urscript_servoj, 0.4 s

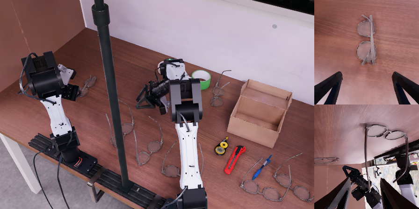R joints 35 137 116 -69 -53 100, 298 134 117, -47 65 -60, -86 -50 13, 45. L joints 54 86 33 -3 30 37, 254 459 67, 69 9 -71, 15 -99 1, 76. Camera -430 -374 1021, 60 35 -72, 50 -87 0
servoj([0.6170, 2.3963, 2.0308, -1.1984, -0.9213, 1.7431]) # right
rq_move(133) # right
servoj([0.9451, 1.5041, 0.5757, -0.0547, 0.5277, 0.6387]) # left
rq_move(49) # left

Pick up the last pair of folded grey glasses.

servoj([0.5707, 2.4043, 2.1379, -1.3338, -0.9193, 1.6594]) # right
servoj([0.9131, 1.5649, 0.5791, 0.0267, 0.5059, 0.6033]) # left
